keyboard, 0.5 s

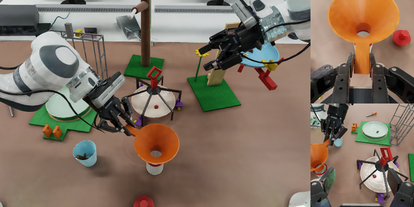R 161 389 516, -82 58 -3, -4 0 100, 78. L -67 548 354, 63 70 -32, -46 0 -89, 24. Camera 728, 2 76 65, 100 -3 0

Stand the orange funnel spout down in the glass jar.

R> x1 L> f22 x24
